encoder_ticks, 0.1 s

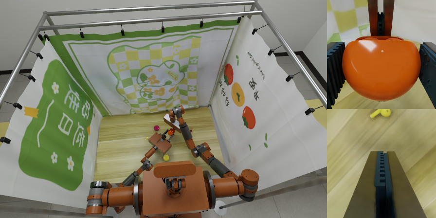R joints 148 -112 -101 -64 -11 122 63, 502 -78 130, 9 -12 -99, -71 -71 2, 0. L joints -83 -90 142 -103 25 13 -21, 463 -36 137, 68 -73 -6, -73 -69 2, 48. Camera -118 41 1395, 54 -3 -84, -8 -100 -2
3730,777,894,1323,1917,3432,2760,0,1099,1023,3667,875,2336,2201,1809,48

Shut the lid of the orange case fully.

3738,772,897,1324,1914,3444,2760,0,1094,1024,3669,871,2334,2201,1808,6
